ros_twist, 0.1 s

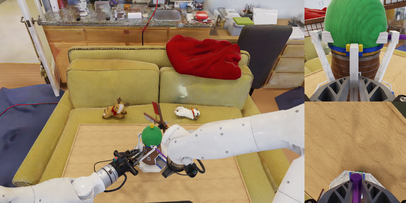R 392 -109 228, 30 -7 -95, -64 72 -26, 12. L 492 33 173, 66 -74 -15, -75 -67 1, 9. Camera -36 18 979, 73 -5 -68, -5 -100 2

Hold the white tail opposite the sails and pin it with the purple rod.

right_twist: {linear: {x: 0.019, y: 0.014, z: -0.004}, angular: {x: 0.00, y: 0.00, z: 0.00}}
right_gripper: {position: 0.000}
left_twist: {linear: {x: 0.000, y: 0.000, z: 0.000}, angular: {x: 0.00, y: 0.00, z: 0.00}}
left_gripper: {position: 0.000}
